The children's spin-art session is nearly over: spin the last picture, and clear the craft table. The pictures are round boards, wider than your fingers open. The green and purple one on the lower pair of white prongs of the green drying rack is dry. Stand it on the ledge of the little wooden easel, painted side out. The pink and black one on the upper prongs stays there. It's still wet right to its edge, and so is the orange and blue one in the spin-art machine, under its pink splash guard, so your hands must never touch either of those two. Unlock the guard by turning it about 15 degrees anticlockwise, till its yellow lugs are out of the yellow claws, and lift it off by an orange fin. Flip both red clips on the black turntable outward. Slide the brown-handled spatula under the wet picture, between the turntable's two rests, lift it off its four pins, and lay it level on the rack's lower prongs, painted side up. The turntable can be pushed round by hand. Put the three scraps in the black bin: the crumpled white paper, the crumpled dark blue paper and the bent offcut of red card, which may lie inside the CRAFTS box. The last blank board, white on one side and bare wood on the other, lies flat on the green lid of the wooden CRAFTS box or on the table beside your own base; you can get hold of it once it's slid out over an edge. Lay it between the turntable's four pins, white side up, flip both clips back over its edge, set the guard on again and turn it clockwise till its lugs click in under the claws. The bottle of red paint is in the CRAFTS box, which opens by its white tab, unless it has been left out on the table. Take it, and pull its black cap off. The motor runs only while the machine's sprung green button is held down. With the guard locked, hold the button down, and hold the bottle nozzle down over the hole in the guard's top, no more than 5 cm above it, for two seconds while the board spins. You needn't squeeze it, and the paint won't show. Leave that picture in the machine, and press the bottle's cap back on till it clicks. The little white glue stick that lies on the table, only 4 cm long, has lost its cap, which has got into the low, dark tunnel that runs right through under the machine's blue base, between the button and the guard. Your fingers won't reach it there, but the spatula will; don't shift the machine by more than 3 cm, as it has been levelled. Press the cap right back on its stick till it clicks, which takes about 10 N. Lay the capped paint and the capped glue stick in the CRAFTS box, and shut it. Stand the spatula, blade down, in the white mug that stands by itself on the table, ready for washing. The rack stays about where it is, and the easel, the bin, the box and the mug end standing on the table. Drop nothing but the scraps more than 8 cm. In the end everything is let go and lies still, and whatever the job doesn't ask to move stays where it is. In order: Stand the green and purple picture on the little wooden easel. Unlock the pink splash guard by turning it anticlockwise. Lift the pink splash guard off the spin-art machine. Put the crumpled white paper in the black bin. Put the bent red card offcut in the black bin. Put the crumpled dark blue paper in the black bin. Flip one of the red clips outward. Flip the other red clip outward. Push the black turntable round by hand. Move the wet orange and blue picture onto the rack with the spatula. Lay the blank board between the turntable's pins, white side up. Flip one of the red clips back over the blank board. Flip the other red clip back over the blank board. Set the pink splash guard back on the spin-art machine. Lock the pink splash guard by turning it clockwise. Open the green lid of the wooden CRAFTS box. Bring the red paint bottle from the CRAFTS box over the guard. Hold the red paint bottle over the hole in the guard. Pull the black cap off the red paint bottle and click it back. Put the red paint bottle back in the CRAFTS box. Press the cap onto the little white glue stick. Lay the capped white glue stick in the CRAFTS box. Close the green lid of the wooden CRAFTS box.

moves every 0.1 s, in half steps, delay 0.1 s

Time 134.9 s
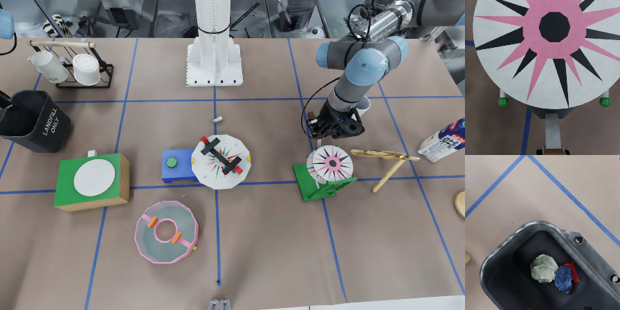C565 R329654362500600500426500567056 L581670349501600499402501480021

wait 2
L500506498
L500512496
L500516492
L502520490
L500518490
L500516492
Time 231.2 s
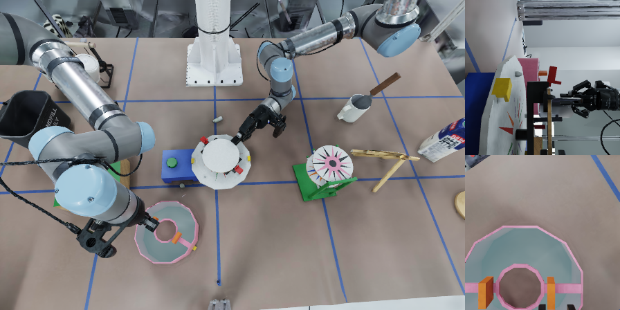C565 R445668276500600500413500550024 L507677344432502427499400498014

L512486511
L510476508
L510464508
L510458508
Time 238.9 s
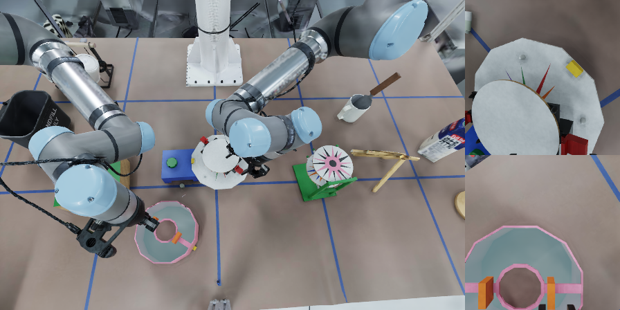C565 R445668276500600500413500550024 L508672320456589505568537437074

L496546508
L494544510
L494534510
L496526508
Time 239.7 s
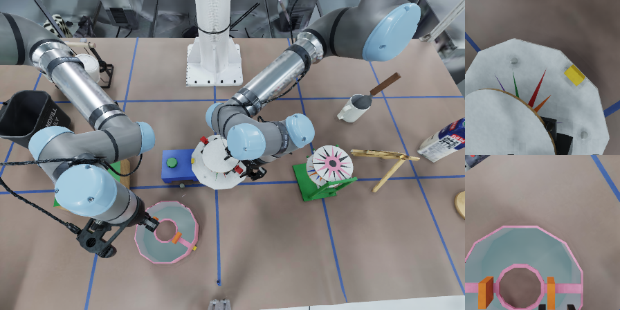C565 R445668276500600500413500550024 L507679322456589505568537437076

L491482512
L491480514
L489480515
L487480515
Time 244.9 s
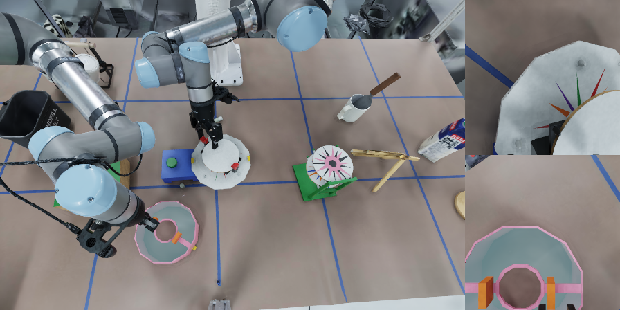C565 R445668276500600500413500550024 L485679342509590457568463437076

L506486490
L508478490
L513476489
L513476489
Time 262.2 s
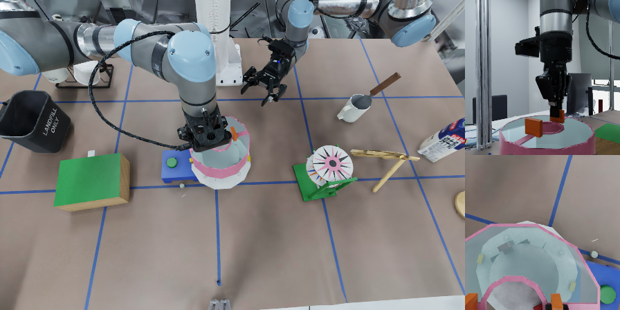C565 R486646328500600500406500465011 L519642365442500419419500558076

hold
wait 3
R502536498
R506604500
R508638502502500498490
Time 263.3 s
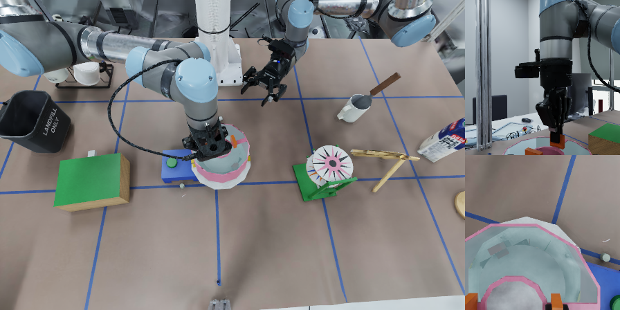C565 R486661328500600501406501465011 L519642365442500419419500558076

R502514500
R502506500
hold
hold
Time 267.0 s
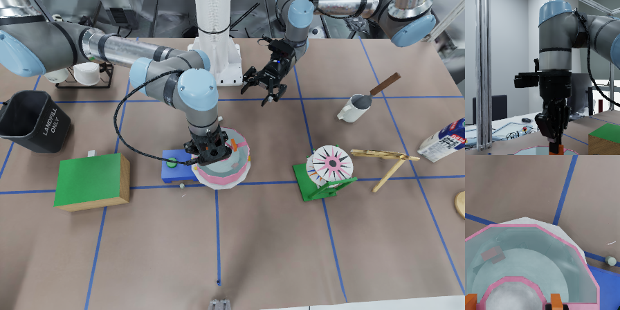C565 R487666328501600501406501465011 L519642365442500419419500558076

R500508506
R500508506
R500508506
R500506506
R500506506
R500506506
R500506506
R500506506
R500506506
R500506506502500502540
R500506506502500502540
R500506506502500502540
R500506506502500502540
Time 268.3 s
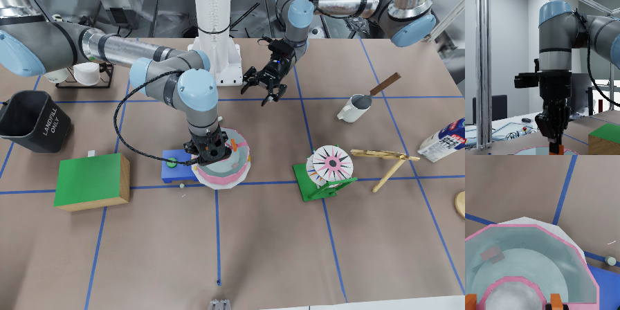C565 R487666328501600501406501465013 L519642365442500419419500558076

R500506504500500500540
R500506504500500500540
R500504502500500500540
R498504502500500500536
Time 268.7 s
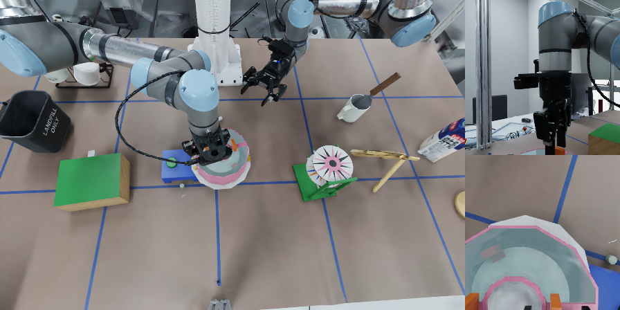C565 R487667329500600501406501465052 L519642365442500419419500558076

R498502500500500500535
R496502498500500500527
R498500498500500500512
hold
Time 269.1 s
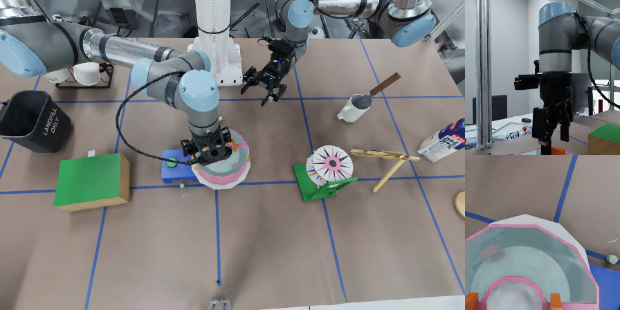C565 R487667329500600502406501465087 L519642365442500419419500558076

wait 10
R504502502500484500500
R508506504500470500500
R510508506498454500500
R514512509498444500500
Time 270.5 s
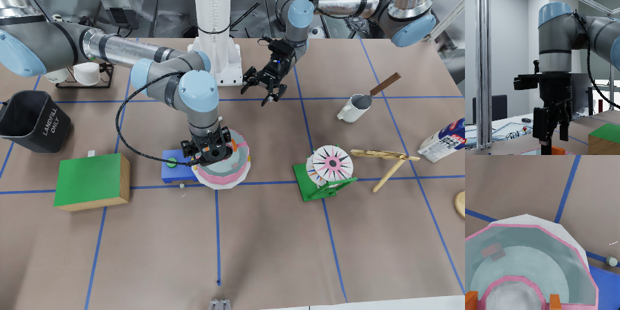C565 R487667328500600502408501460087 L519642365442500419419500558076

R515514511498438500500
R515514511498436500500
R515514511500436500500
R515514511500434500500
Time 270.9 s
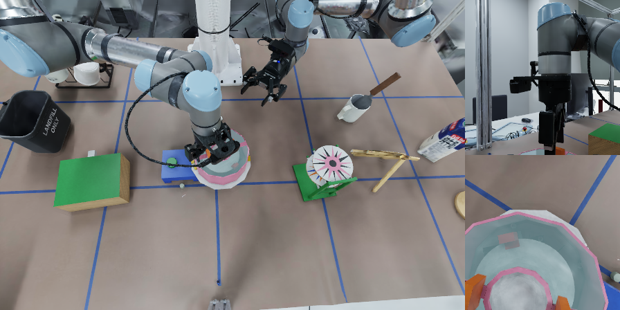C565 R488668329500600501421500439087 L519642365442500419419500558076

R516514509500434500500
R518514509500434500500
R517514511498434500500
R519514511498434498500
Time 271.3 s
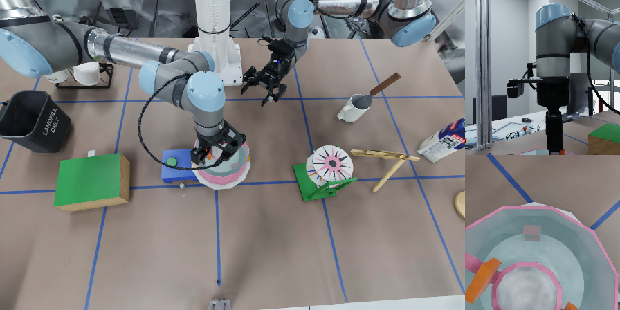C565 R490670330499600501440500420087 L519642365442500419419500558076

R521510513498450498500
R521508515500466500500
R521506515500482500500
R521504515500490500500
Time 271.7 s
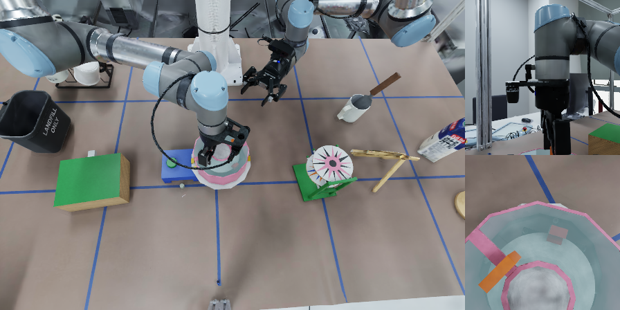C565 R492671331500600500459500409087 L519642365442500419419500558076

R519504513
R517504513
R515504511
R514502511
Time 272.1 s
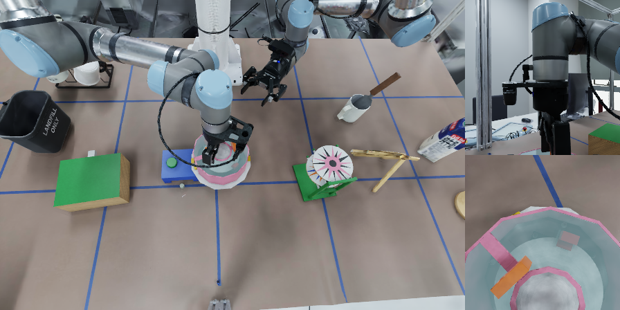C565 R494671333500600500461500408087 L519642365442500419419500558076

R514502511
R512502509
R512502509
R510502508500502500500
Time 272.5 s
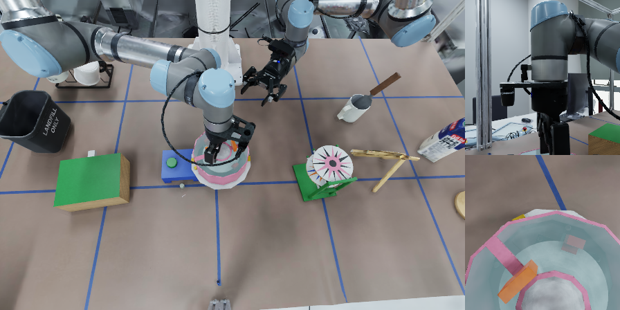C565 R496671333500600500462500408087 L519642365442500419419500558076

R508502506
R506502506500512500500
R506502506500520500500
R504502504500528500500
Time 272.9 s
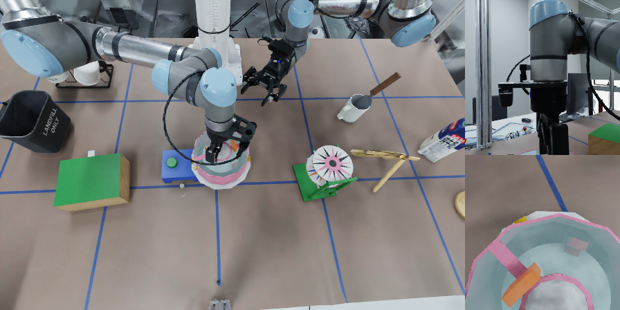C565 R496671334500600500460500408087 L519642365442500419419500558076

R504502504500534500500
R502504504500536500500
R502504504500538500500
R502504502500536500500
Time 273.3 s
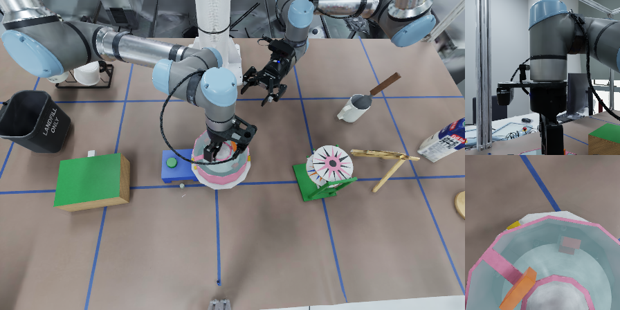C565 R497671334500600500447500415087 L519642365442500419419500558076

R502504500500534500500
R502504500500524500500
R502504498500520500500
R502502498502518500500
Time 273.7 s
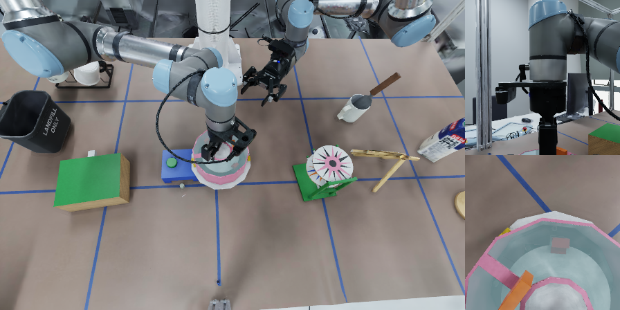C565 R497671334500600500437500422087 L519642365442500419419500558076

R502502498502516500500
R502502496500516500500
R502500492500516500500
R502500492500516500500
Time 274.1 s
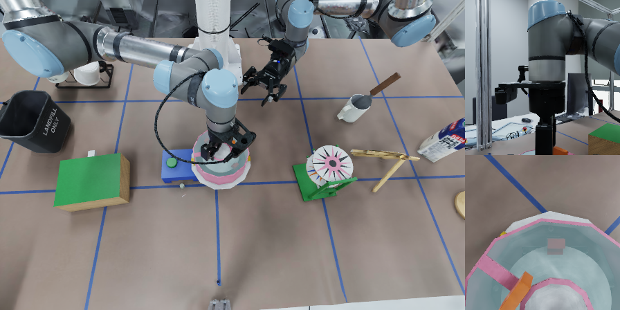C565 R497671334500600500432500427087 L519642365442500419419500558076

R502500494500516500500
R500500496500518500500
R500500498500518500500
R500500498500518500500
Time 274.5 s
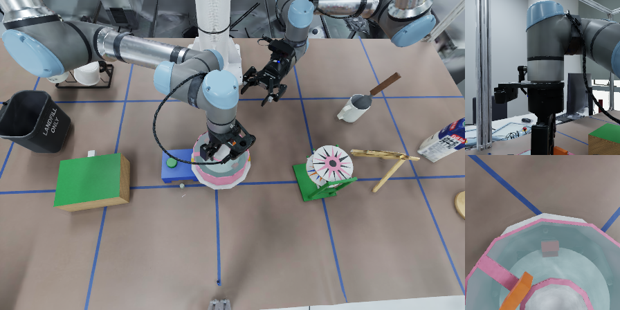C565 R497671333500600500427500432087 L519642365442500419419500558076

R500500498500514500500
R500500498500510500500
R500500498500506500500
hold
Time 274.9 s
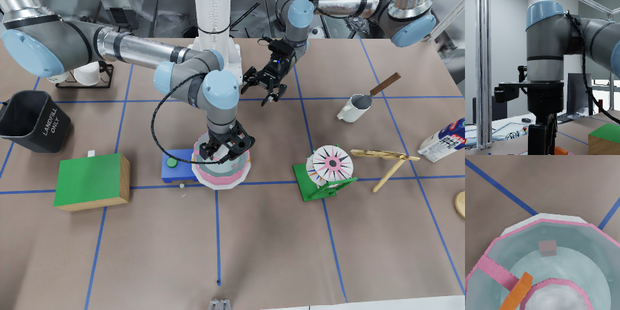C565 R497671333500600501423500436087 L519642365442500419419500558076

hold
hold
hold
hold
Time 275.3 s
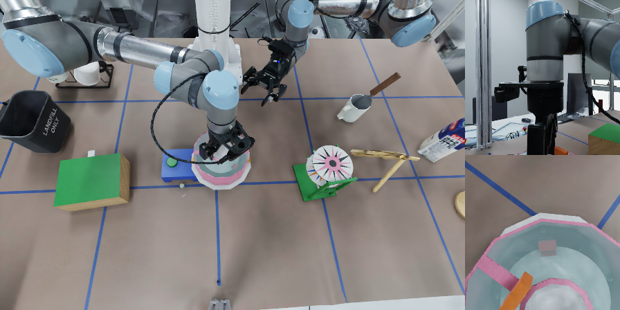C565 R497671333500600501422500437087 L519642365442500419419500558076

hold
R500492498498490500500
R502482498498480500500
R502470498500480500500
R502460500500484500500
R504454502500490500500
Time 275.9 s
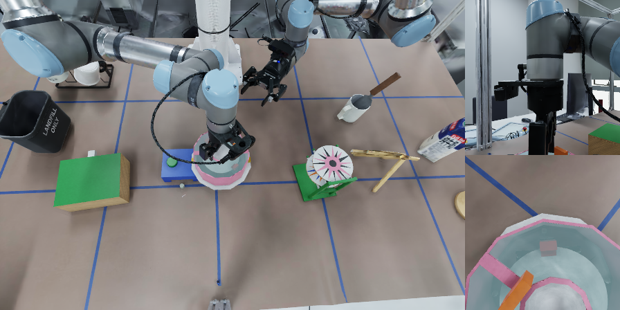C565 R497669332499600500426500432087 L519642365442500419419500558076

R502450502500494500500
R502450502
R502448502
R502460502
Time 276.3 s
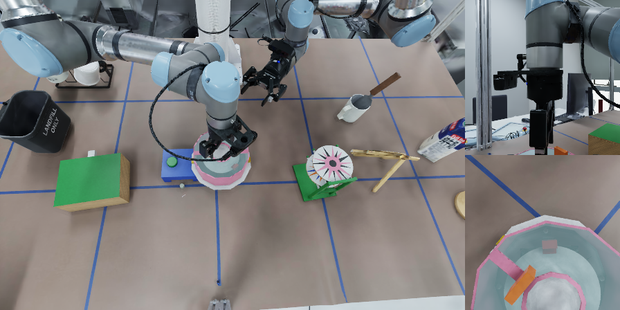C565 R497664332499600500428500431087 L519642365442500419419500558076

R502472504
R502484504
R502490504
R502494504
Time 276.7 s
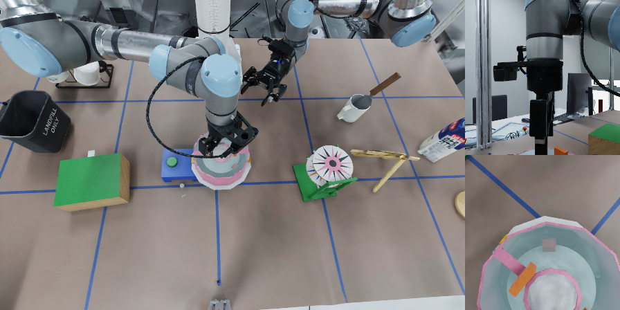C565 R497661332499600500428499431087 L519642365442500419419500558076

R504496502
R504498502
hold
hold
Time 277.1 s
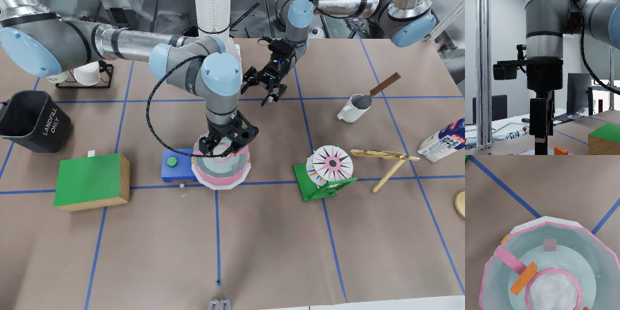C565 R497660332500600500428500431087 L519642365442500419419500558076

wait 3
R482510503498504500500
R436528507492512498500
R373544516482524497500
R314552529474536493500
R276544541468544490500
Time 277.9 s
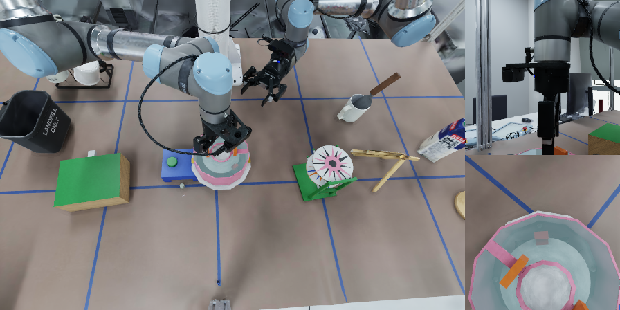C565 R489664333500600496424497435087 L519642365442500419419500558076

R271528549469546488500
R308510547475538489500
R364500535482528491500
R417496522488516495500
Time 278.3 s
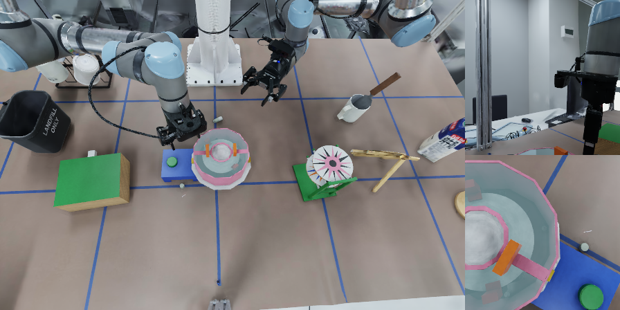C565 R463667338503599483414494450087 L519642365442500419419500558076

R455496512494508498500
R478498507
R490500504
R496500502
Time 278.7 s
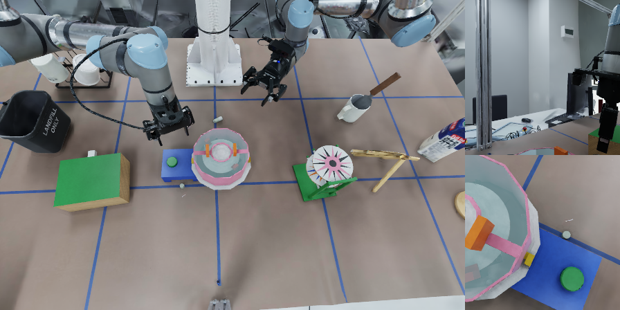C565 R458667340503598481412494453087 L519642365442500419419500558076

hold
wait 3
R488506497500502500500
R456518490496506498500
R405536483492512496500
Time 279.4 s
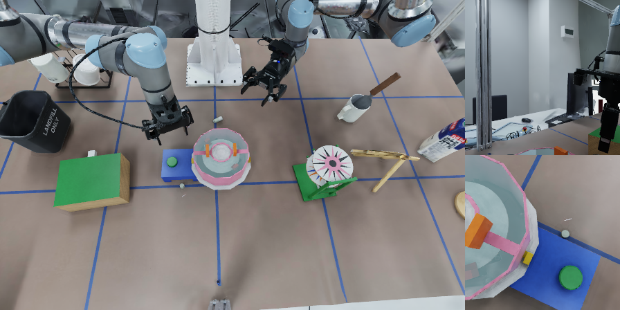C565 R457667340503598481412494453087 L519642365442500419419500558076

R347548475488518493500
R289556474485524489500
R245552478481530487500
R290538486485524489500
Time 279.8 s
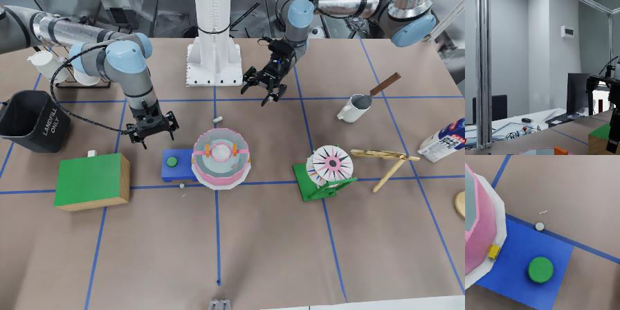C565 R438674337505597475408494461087 L519642365442500419419500558076

R272524497483526489500
R263510509483528489500
R251496518481528487500
R254482528481528487500
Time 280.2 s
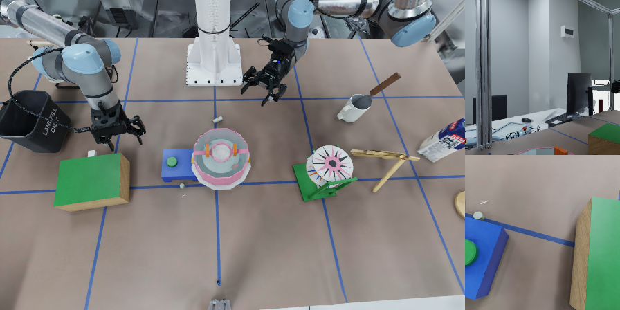C565 R414677337506595469405496470087 L519642365442500419419500558076

R284474532483526487500
R336474528486520489500
R393478521492514494500
R437486513496508496500
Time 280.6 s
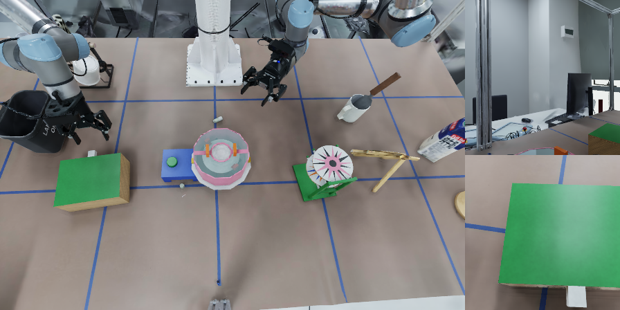C565 R386674341507592461402500481087 L519642365442500419419500558076

R468490506
R484494501
R492498500
R496498500
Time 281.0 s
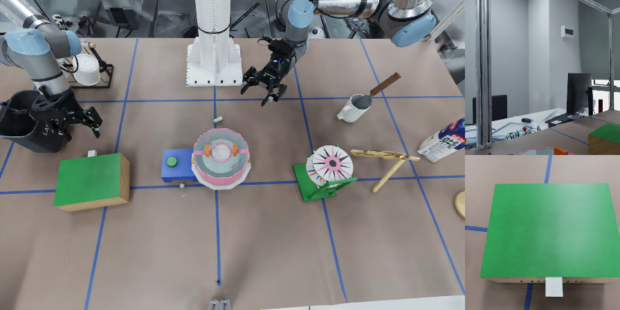C565 R382673342507592460401500483087 L519642365442500419419500558076

hold
hold
hold
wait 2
R502512494500500500460
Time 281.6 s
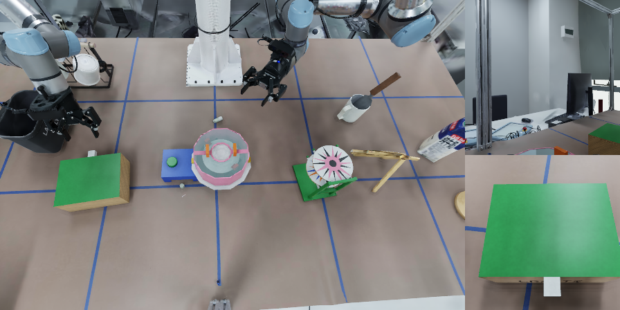C565 R381673342507592460401500483087 L519642365442500419419500558076

R505522488500500500460
R505532484500500500460
R505540480
R505544478500500500465
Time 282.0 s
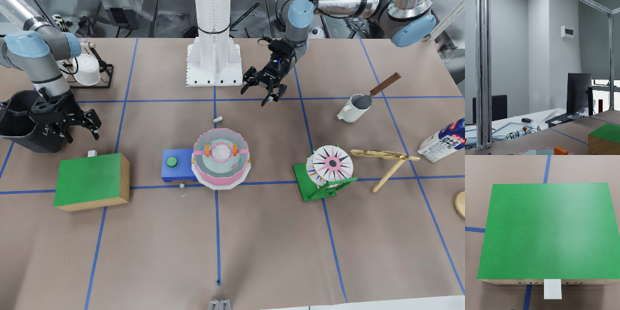C565 R382675340507591460401500483072 L519642365442500419419500558076

R505542480500500500482
R505544480
R505544480
R505538484
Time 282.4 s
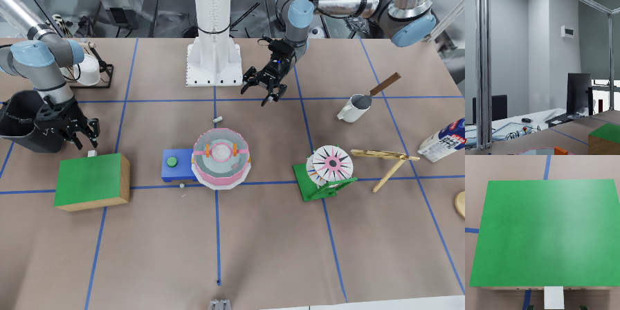C565 R382680338507591460401501483046 L519642365442500419419500558076

R505538484
R505540484
R503534486
R502526490
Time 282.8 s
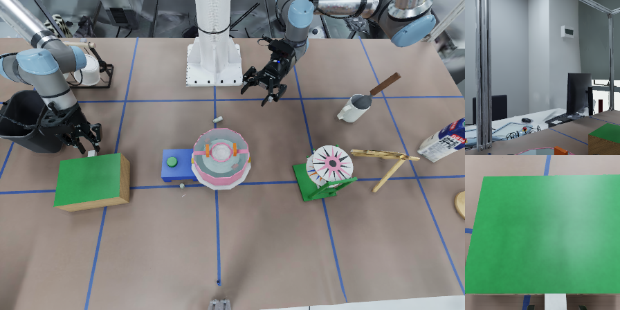C565 R383684336507591460401501483046 L519642365442500419419500558076

R500518494
R500510496500500502460
R500506498500500502460
R500504500500500502460
